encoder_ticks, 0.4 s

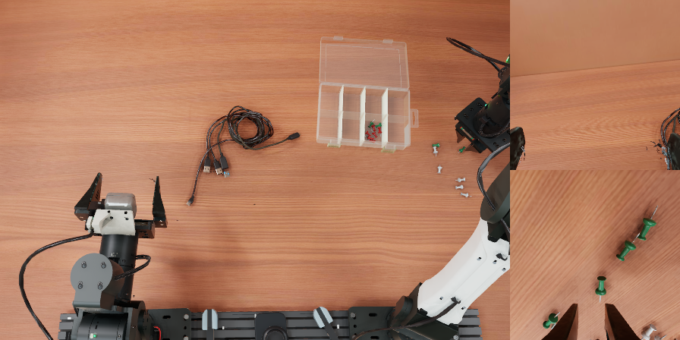R joints -25 122 91 -60 0 27, 358 -416 37, -2 1 -100, -79 -62 1, 18. L joints -3 0 0 -5 0 7, 244 240 173, 100 -3 -9, -4 -99 -13, 93. Camera 43 19 881, 30 1 -96, -1 -100 -1
1768,3437,3079,1370,2047,2352,18,2011,2049,2053,1990,2044,2132,93

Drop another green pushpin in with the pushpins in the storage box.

1762,3441,3078,1370,2047,2350,18,2011,2049,2053,1990,2044,2132,93
